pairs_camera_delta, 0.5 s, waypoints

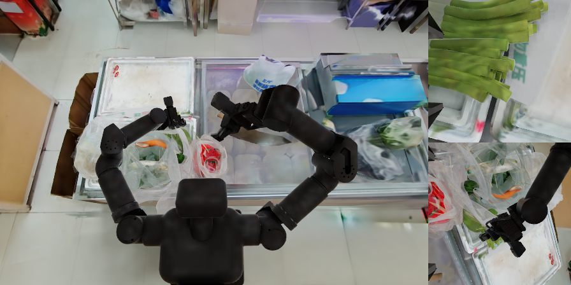R 8 -71 858, -59 8 80, 34 -88 33, 105. L -221 -97 1271, -7 15 99, 96 -26 11, 74. Camera 1267, 1 -34 -94

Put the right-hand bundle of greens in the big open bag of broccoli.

R: position x=+0 y=+0 z=+0 rotation rx=+0.0 ry=+0.0 rz=-0.1 grip=+1 | L: position x=-3 y=+7 z=+44 rotation rx=+0.0 ry=-1.0 rz=-2.4 grip=-1
